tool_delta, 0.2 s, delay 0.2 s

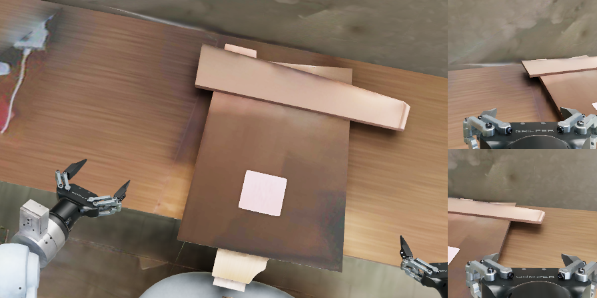R 398 1079 119, -8 59 80, 100 8 4, 101. L -235 1078 251, 40 57 72, 89 -7 -44, 102. Camera 1302, 0 96 26, 100 0 0

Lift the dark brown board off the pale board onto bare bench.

R509482593523491524469 L487533570485501473474
